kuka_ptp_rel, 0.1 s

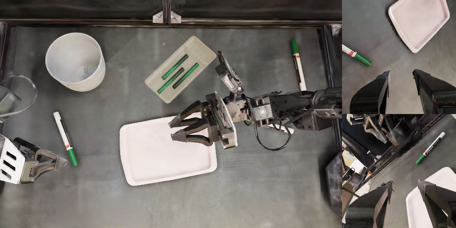R joints -34 20 45 -51 -71 64, 111 -20 124, -23 97 -8, 70 11 -71, 32. L joints 13 -39 60 -1 31 -59, 49 209 144, 10 -59 -80, -35 -77 53, 31. Camera -3 -5 703, 25 -1 -97, 1 -100 1

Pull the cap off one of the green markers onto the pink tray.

R: PTP_REL {A1 -3.00, A2 0.49, A3 -0.70, A4 -3.18, A5 -2.10, A6 3.48}
R: GRIP(31.9)
L: PTP_REL {A1 0.26, A2 2.09, A3 -0.76, A4 -0.17, A5 1.35, A6 -2.92}
L: GRIP(30.0)
